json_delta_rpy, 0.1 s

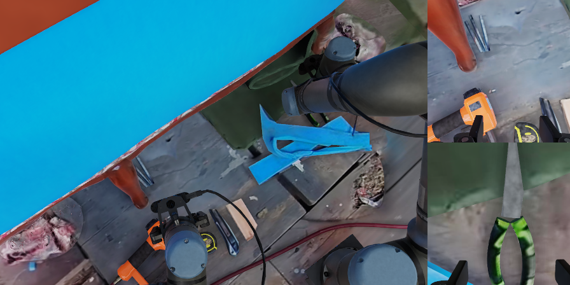R 453 -621 79, -3 1 -100, -6 -100 -1, 87. L 364 -34 248, 41 -12 -91, -28 -96 0, 61. Camera 153 0 1268, 30 -21 -93, -57 -82 0

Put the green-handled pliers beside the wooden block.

{"right": {"position": {"x": 0.6, "y": 0.4, "z": -1.9}, "grip": 0.89}}
